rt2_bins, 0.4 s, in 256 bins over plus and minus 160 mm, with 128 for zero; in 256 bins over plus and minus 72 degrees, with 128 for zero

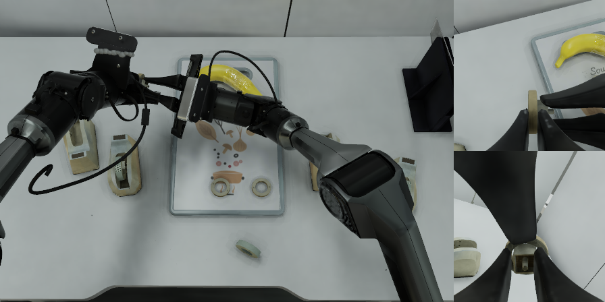R 455 149 156, 27 96 0, 87 -24 43, 17. L 448 174 179, 59 -19 -79, -29 -96 1, 6. Camera 5 1 875, 41 1 -91, 1 -100 0

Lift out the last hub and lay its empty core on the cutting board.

0 128 128 128 128 128 128 255 129 143 128 127 129 130 255
